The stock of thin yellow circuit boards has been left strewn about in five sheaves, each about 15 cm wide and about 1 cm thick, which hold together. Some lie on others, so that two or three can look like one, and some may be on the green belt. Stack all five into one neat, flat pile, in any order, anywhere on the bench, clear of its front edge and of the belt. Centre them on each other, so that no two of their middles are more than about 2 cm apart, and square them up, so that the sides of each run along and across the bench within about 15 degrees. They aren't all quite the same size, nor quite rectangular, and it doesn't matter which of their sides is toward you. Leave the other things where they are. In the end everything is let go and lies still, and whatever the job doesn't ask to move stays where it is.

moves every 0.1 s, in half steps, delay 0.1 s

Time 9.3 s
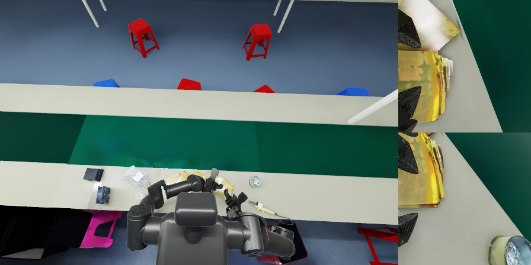C565 R560861290509579560576534444062e602751214 L535857306536590524585478453062e436767271

R498510498500500500494 L490514498500500500494
R498510498500498500493 L490514498500500500494
R498512498502498500495 L490514500500500502495
R498512498 L492512498
R498510500 L496510498
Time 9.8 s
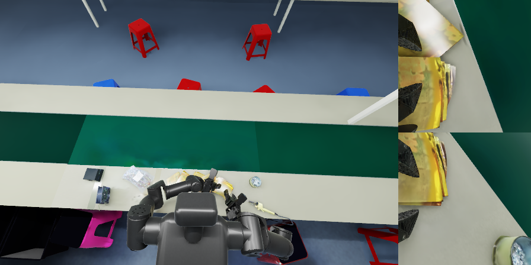C565 R560864289508579561577534446052e600753214 L533861306536590525586479453051e435767270

R498508500 L498510498
R498508502 L498512498e500496508
R498508500 L502510498e502494510
R498508500 L500508500
R500510500 L502508500
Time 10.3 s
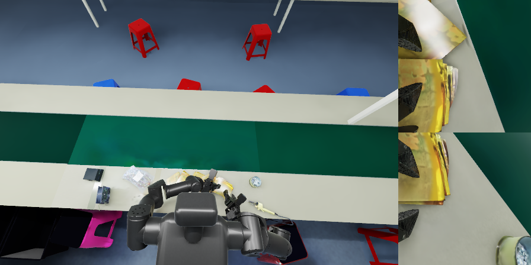C565 R559866289508579561577534446051e598754214 L532863306535590525586479453050e436767271

R500508502 L502508500
R500500500 L500500500
R500500500 L500500500
hold
hold
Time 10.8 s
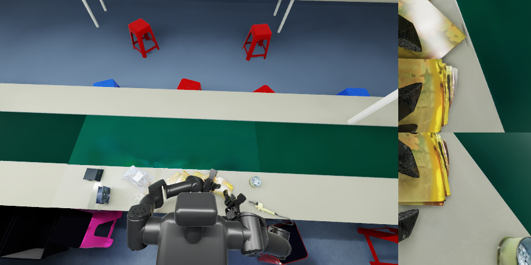C565 R559866290508578561577534446051e598755214 L533863306536590525586479453050e436767271

L500504500
L500506498
L500500500
hold
hold
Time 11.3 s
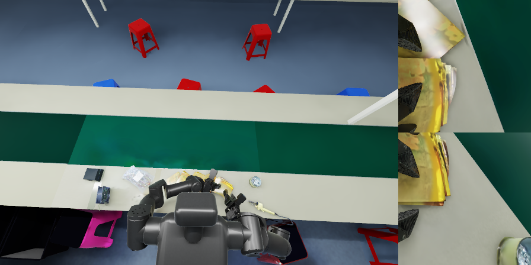C565 R559866290508579561577534446051e598754214 L533864307536590525586479453050e437767271

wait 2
R498500502 L502502498
R496500502 L504502496
R490498506 L508502490
R486496509 L511502485
R482494509 L515500483
R482492509 L513498485
R482492509 L513496487
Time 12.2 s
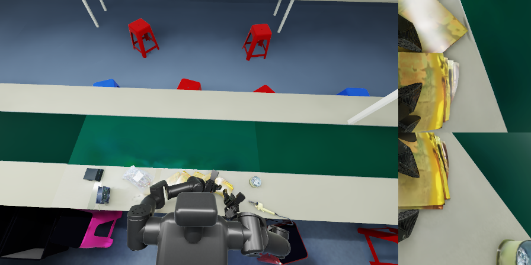C565 R558866291509579561577533445051e597755215 L535864304535590525586480453050e438767271

R478490511 L517492485
R480478509 L517478487
R480466509 L517464487
R482448509 L519448487498500494500
R484438509 L519438487498500494500
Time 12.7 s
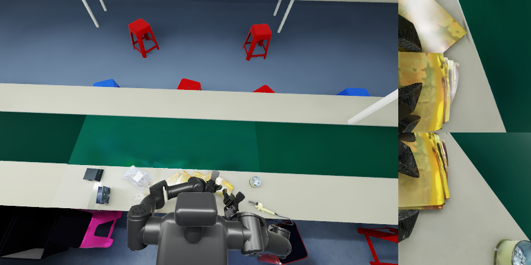C565 R558863291511580559577532444052e599754215 L534860304533591526587482454051e437767271

R484446509 L519448487498502494500e485490517
R484458509 L520460489498504494500e489490517
R484474511 L518476489500504494500
R484484511 L517488487498502494500
R484488511 L515492485
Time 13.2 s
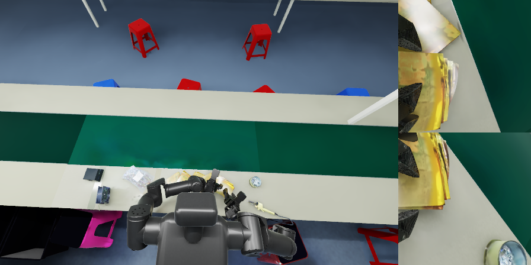C565 R558855291510580559577532444052e603750215 L535852304533590526587481454051e434766273

R484490511 L515494485
R484490511 L515494485
R484490511 L515494485
R484490511 L515494485
R484490511 L515494485
R490490504504494502500 L521496475498498496500
R494490498502490502500 L524496467498492494500
R503494484502480500500 L533498444496484492500
R509496474502470498500 L539500428496476490500
R520502461500464496500 L548504410493470488500
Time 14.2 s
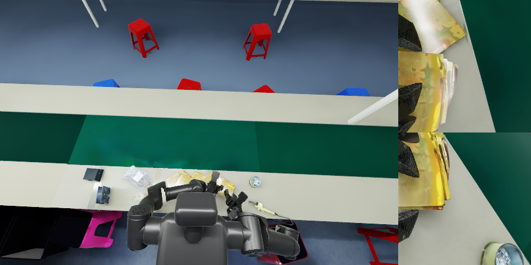C565 R560855288505580560582531452052e607746215 L536852301531590531591481464051e436769267

R524502455498460496500 L551506398493466486500
R520512459500462496500 L550516402493470488500
R515518467502468498500 L544524412494476490500
R499528480502480500500 L535530440496486492500
R492534490500488502500 L530534457496494492500
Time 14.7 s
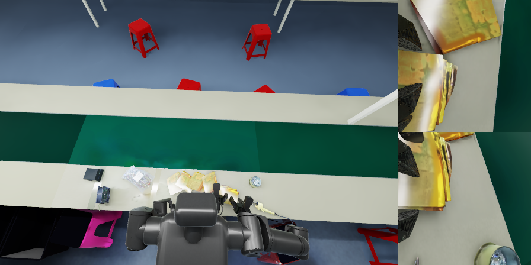C565 R569859278493581558594525476052e613737217 L542858284527589537596475491051e443774249

R478530499502494504500 L521528479498498494500
R476524503502496504500 L519522487
R474514503502496506500 L518510493
R474506505502498506500 L518500495
R476500503 L522492497
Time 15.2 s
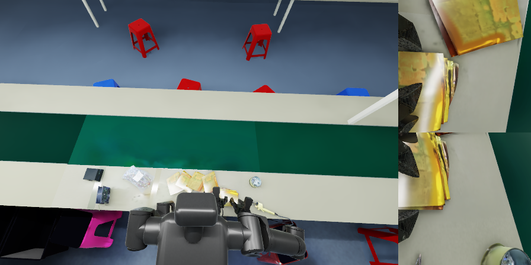C565 R569866277491581558595524480052e611740217 L543866280526589537596474494051e447774247

R476498503 L522488497
R478496503 L522486497
R476496503 L522488497
R476496503 L522488495
R476496503 L520488495
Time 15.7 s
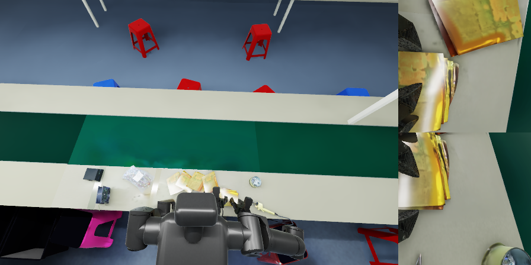C565 R570867277492581558595524480052e611741217 L543866280527589537596474494051e447774249

R476496503 L520488495
R476496503 L520488495
R480496503 L518490497
R482496503 L516490497
R490496502502498504504 L508492500502500496505
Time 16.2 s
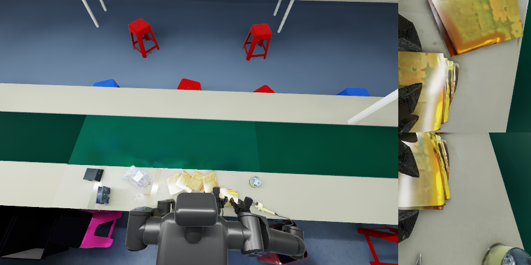C565 R570867277492581558595524479052e611741217 L543866281527589537596474494051e447774249

R498496504 L502494502502502496505
R504484502502498502507 L500484502500502496508
R512472501500498502506 L492476504500500498505
R500458510500496502500 L485462513
R487450521502494502500 L479454517500496500500
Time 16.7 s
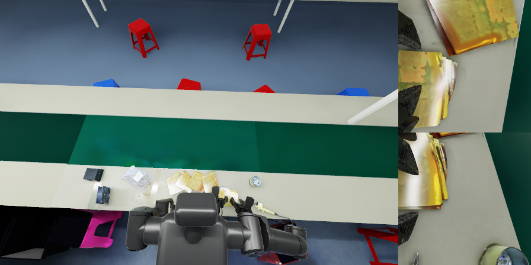C565 R570863278489581558595526481059e613738218 L542862281528589537596472493059e443774250

R454456544506486506500 L464456534500488502500
R435464563506478506500 L450462544498484504500
R412474588508472510493 L429476559498480506493
R401482605511470512493 L419482570498476506493
R395488609511470512490 L415490572498474506491
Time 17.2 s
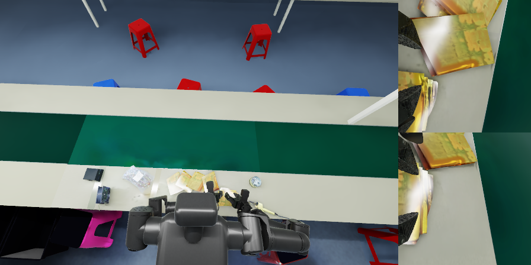C565 R556856289474579556595532499058e614736223 L529854290520590538597477506056e434774253

R395492607511470512493 L421492572498476506494
R416500590510476510493 L437504557498482506494
R433508573508482508500 L450512548498484504500
R460516542504490504500 L469518527498490502500
R477516523 L483518517
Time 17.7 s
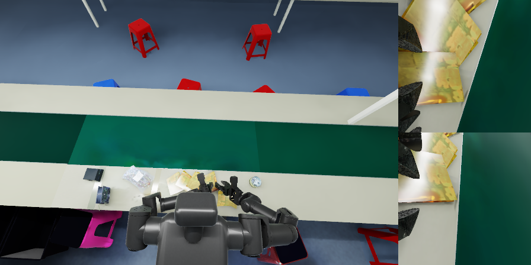C565 R535857309457573553590538521047e607747233 L512855304508592538596482522047e427772256

R488512505 L494512506
R492502500 L498504504
R494498500
R496500500
R496500500
R496498498
R496498498
hold
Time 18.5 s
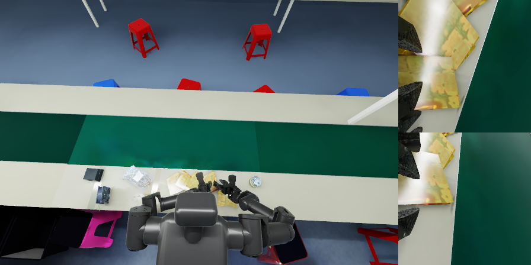C565 R534859311456573553590538521047e605749234 L511857305508592538596482523047e427772256

hold
hold
R500512500498498502494 L494508498500498500493
R502522500498498502494 L490518496500498500493
R504530502500498500489 L486528495500498502488
R500532502500498500491 L484532493500498502492
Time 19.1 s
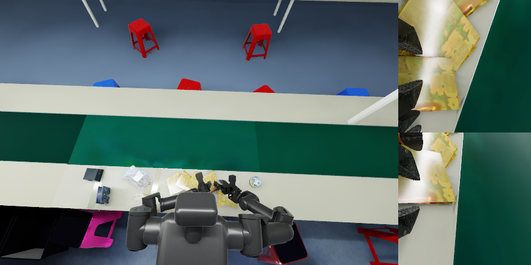C565 R534862311455572552589540523042e604751234 L510859305508592539595482524041e427773256

R498524502498500500494 L492524492500500502494
R498514502 L498518494
R498508502 L502510498
R498508502 L500508496
R500506500 L500506496
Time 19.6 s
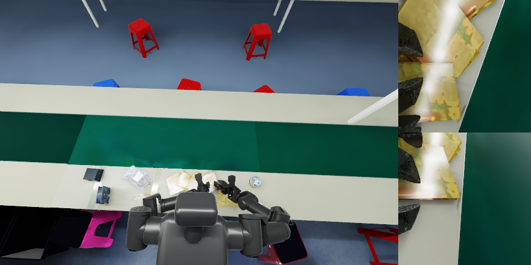C565 R533866311454572552589540523035e601753235 L509863305507592539595482525034e428773255

R502506496 L500504496
R502506496 L500504496
R502506496 L500504496
R502506496 L500502496
R504506496 L498502496
R504506496 L498502496
R502506496 L500504496
R500504494 L502502496
R496504492 L504500498
R490500490 L510498498
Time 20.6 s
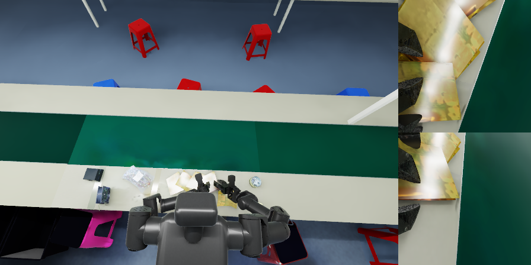C565 R533866312454572552589540523035e601754235 L509864305507592539595482525034e429773255

R481498489 L516498499
R479498487 L518494501
R480496491 L516494501
R480490491 L514486501
R475484489 L518478501
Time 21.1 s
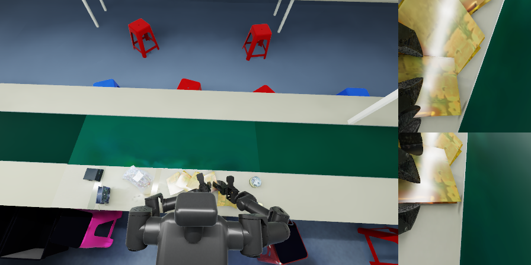C565 R531866310456573552590538522035e601754235 L511863305506592539595484525034e431773255

R480464491 L518458501
R480446491 L518440503
R482446495 L518440505502502494500
R482456495500496504500 L518452505502502494500e487494519
R482474493 L516470503e495494516
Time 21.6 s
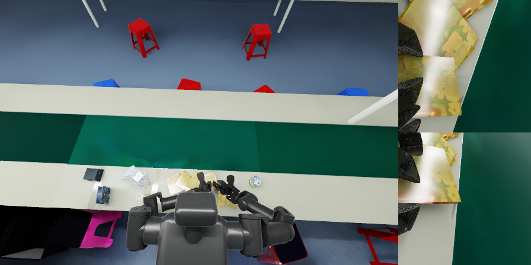C565 R531857310457573552590538522036e605749234 L511855305504592538595485526035e429772256

R482486495 L516482505504502496500
R480494493 L514490501
R480494493 L514490501
R480494493 L514490499
R480494493 L516490499
R480494493 L516492499
R480494493 L514492499
R489494484500502504500 L526492493502506496500
R499494474500506504500 L535494484502510494500
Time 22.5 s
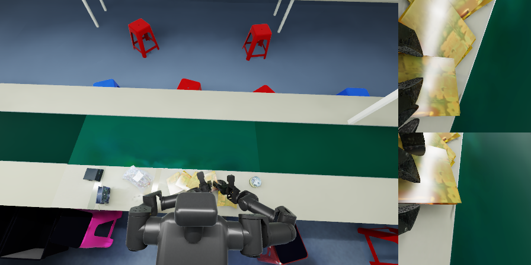C565 R531855310457573553590537522036e607747233 L511853305505592539595484526035e428772258

R522498451498512500500 L560496465502516492500
R539498436500516498500 L576498452502522490500
R556502415498520498500 L595500436499528488500
R564504403498524498500 L603500429501530488500
R567508399496526496500 L607500427501532488500
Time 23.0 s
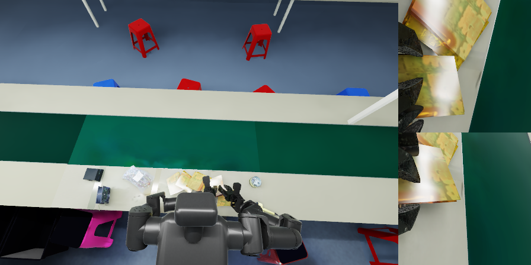C565 R543855301467573559594534510036e610743226 L523854297514592538597480512035e432773257

R563512397496524496500 L603504425499532488500
R546516416496518498500 L587510440500524490500
R533526430496514498500 L574514453500520492500
R512528457498508500500 L553516470500514492500
R493530474 L533516480500508494500
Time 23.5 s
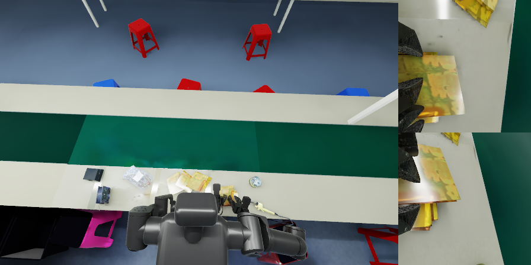C565 R563859280486576564595528488036e612739216 L543859282527590533596474490035e443773255

R482518491 L522508491
R482508497 L520500491
R480502499 L520494493
R480498501 L520490493
R480496501 L520488493
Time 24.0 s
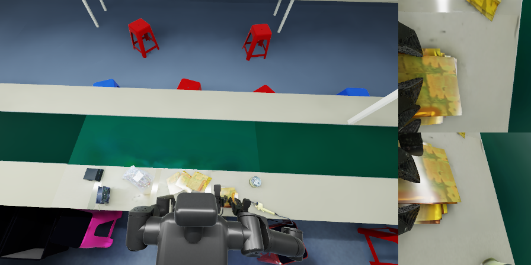C565 R564863278487576563595527487036e610742215 L544863281528590532596474489035e445773254

R480496501 L520488493
R480496501 L520488493
R480496501 L520488493
R480496501 L520488493
R480496501 L520488493
R482496501 L520488493
R484496501 L522488493
R488496501 L522490493
R492496500 L522490493
R500496502502498504505 L516492495500502494506
R506498502500498504505 L510492498500502496506
R508488504500500502508 L498484500500502496508
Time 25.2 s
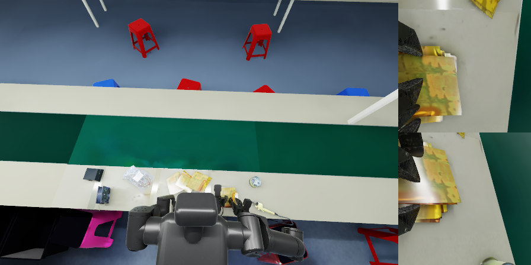C565 R565863278485576564595529488038e610741215 L545863281529590532596473488038e445773255

R512478505500502500506 L488480503500502498505
R493470512498506500506 L465476518502504502506
R473468519498508500500 L455470530502508502500
R433474533496512504505 L428474551502514502505
R412482544494518504500 L409480564504518502500
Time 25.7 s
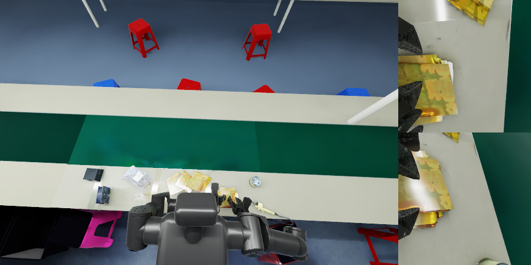C565 R562858280488577562594529483047e611740216 L538857284532590530595472483046e435772259

R387486557494522506505 L392486579506520502505
R379490560494522508500 L390490579504520502500
R373490564496522508505 L384492585506520504506
R375492562494524508500 L384490585506522504500
R375496562494524510506 L386494583504522504505
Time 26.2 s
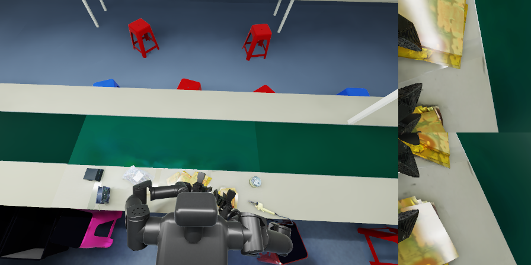C565 R539857290497581558589529465052e600753218 L515856299536590526590474466052e413763270

R379500560496522508500 L390496583504520504500
R400506549496518506500 L409506568506516504500
R418510538498514506500 L424514554506512504500
R453514524498508504500 L455518524500508502500
R473514513 L471518517
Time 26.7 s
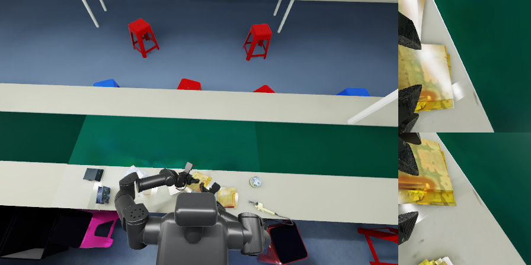C565 R512858302502584555579532448058e576769223 L490857316539589523583476450056e399751277

R494510508 L488510507
R498504504 L496504500
hold
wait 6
R502510498 L496510498502500502500
R504518494 L492518496
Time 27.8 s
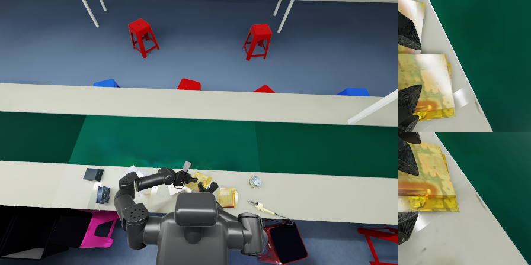C565 R510860303502584555579532447058e572771224 L488858318538590523583477449056e399750277

R508526492500502500490 L490528492500500502491
R508532490500502498490 L490534494500498500491
R504526490498500498492 L496526496498498500493
R500516494 L496520494
R498510498 L502512498
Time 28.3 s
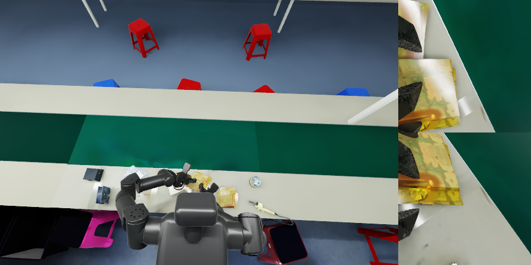C565 R511866302503584554579532447049e570771224 L486864317537590523584478450048e400752277

R500506500 L500510498
R500506498 L500506496
R502506496 L498504496
R502506496 L498502496
R504506496 L498502496
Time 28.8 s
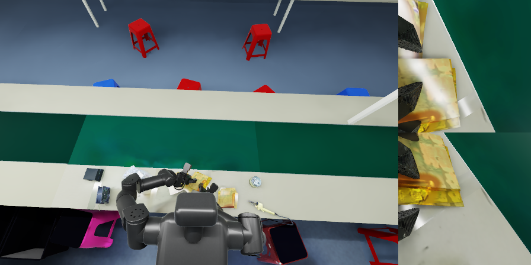C565 R510866302503584555578532447048e569771224 L486865317537590523584478450048e401753277

R504506494 L498504496
R504506494 L498502496
R504506494 L498502496
R504506494 L498502496
R504506494
R504506494
R504506494
R500504496 L502502496
R496504498 L506500494
R490502500 L512498489
R486500503 L517496485
R484498505 L521496483
R484496505 L523494483
R486488507 L519490487
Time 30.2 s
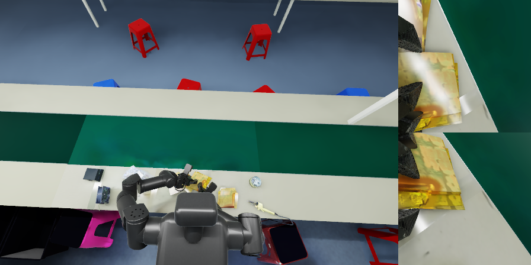C565 R509867303503584554579531446048e568772225 L488865315536590524584479450048e401753276

R484482507 L523486485
R486460509 L523466487
R486442509 L524446489
R486442511506498504500 L526442497500502494500
R484452509504498504500 L528448499502502494500
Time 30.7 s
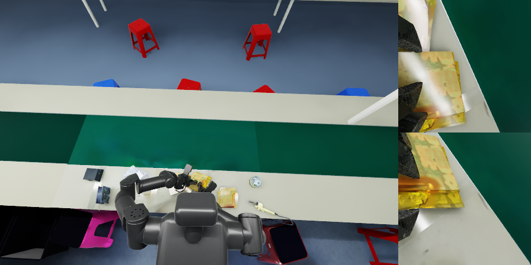C565 R509860303505585553579529446049e570771225 L487860314534591524585481451049e399752276

R484470505 L526466497500502494500
R484484505 L526480497500504492500
R486490505 L526486495500504492500
R486490505 L526486495500502494500
R486490505 L526486495
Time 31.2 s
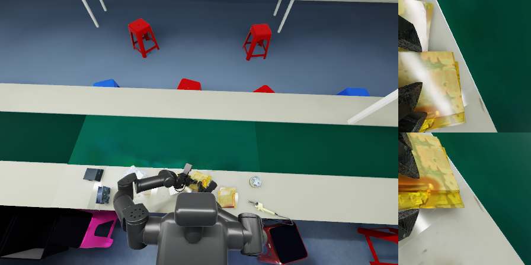C565 R509857304505585553578530446049e572771225 L487857314535591524585481450049e397750276

R486490505 L526488495
R486492505 L526488495498502494500
R486492505 L526488493498502494500
R496492500 L536488488500500494500
R508492494502494502500 L547488482500498494500
R533492482502490502500 L571488467498496492500
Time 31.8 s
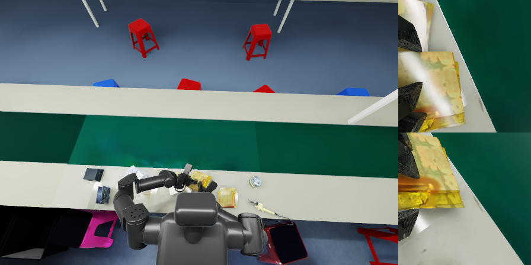C565 R510856303504584553579530446049e574770225 L488857314534591525585481451049e399751276

R551492474502488502500 L588488456498494492500
R572494463500486500500 L607488443498490490500
R586494456500484500500 L619488434496488490500
R594494454500482498500 L627488428496486490500
R596496452500482498500 L629488430498486490500
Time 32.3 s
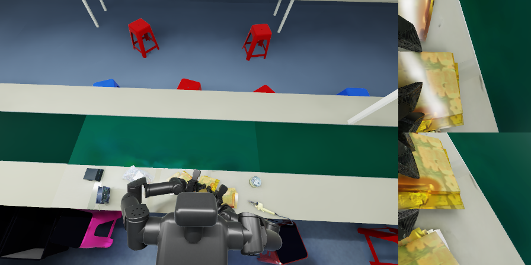C565 R528856295499585553584529455049e592760221 L506857304532590528590480461049e409760272

R592494452500482500500 L625490430498488490500
R594494450500482500500 L627490428495488488500
R590496452500482498500 L623490430498486490500
R586498452500482498500 L619490432498486490500
R566506459500486500500 L601498443498490490500
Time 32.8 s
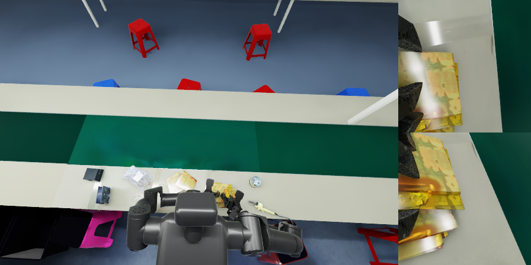C565 R554857283494585552591526467049e610742219 L531858289531589532594477474049e429770263

R552512466500488500500 L586502452498494492500
R525516477500492502500 L561506469498496494500
R509516488 L545504482500498494500
R492510494 L530500495500500494500
R484506497 L522496497
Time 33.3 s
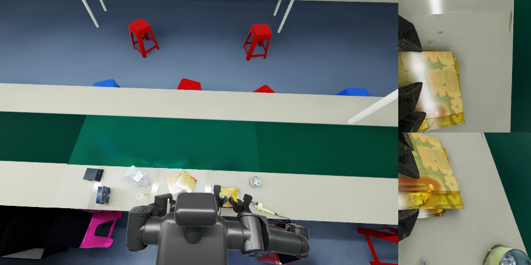C565 R567861277492585551593525473049e614736218 L543862281531589533595475479049e442773256

R482502499 L520490501
R482498499 L520488501
R482496499 L520486501
R482496499 L520486501
R482496501 L520486501
R482496501 L520486501
R482496499 L520486501
R482496499 L520486501
R486498499 L518486501
R488498499 L516488503
R494496498500498504505 L510488506502500494505
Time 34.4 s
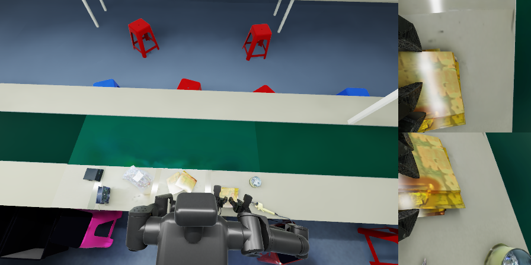C565 R567862277492585551593525473049e614736218 L543863281531589533595475479049e442773256

R500496498500498502505 L504488508502500494505
R502488498500498502508 L498480510500500496508
R504480498500500500506 L489476517500500500505
R484472507498502500505 L469468529502502500505
R461470514 L452464536
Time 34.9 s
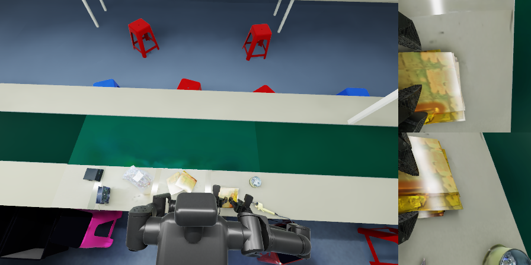C565 R566859277491585551593526473057e614735219 L541860280533589531594473478057e437772257

R425476527498506502500 L424472550504506500500
R401484535498508502500 L408478556502510500500
R372488542498510504500 L389484567502510500500
R368492546498510504500 L387484571504510500500
R360494549498510506500 L381488570504510502500
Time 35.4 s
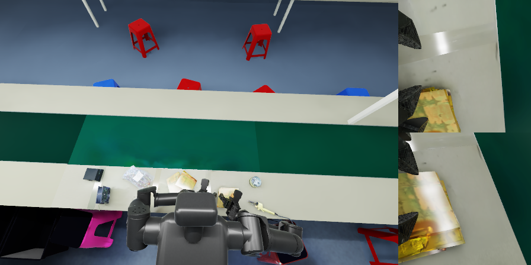C565 R546855283495587548591524466059e608745220 L519856290536589528591473470058e416766264

R364496548498510504500 L383488569504510502500
R364496546498510504500 L383488569504510500500
R364496544498510504500 L383488569504510500500
R364496544498510504500 L381490572504510502500
R364494544498508504500 L383488571504510502500
